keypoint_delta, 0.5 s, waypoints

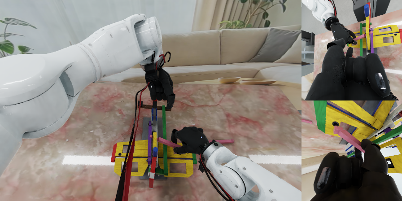R 92 564 297, -78 63 -2, 1 -3 -100, 10, tips 8 -146 183, 14 -153 177, -26 -133 97, -14 -131 88, 7 -125 77. L 70 412 363, 38 39 -84, -13 92 37, 24, tips -41 134 191, -34 151 184, -41 124 94, -31 126 85, -12 122 85. Camera 689, 1 73 68, 100 -1 0

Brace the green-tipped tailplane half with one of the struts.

R507514499492490491492490511t499500500r500500500 L500500500499504501501496498t500500500i500500500r500500500l500500500
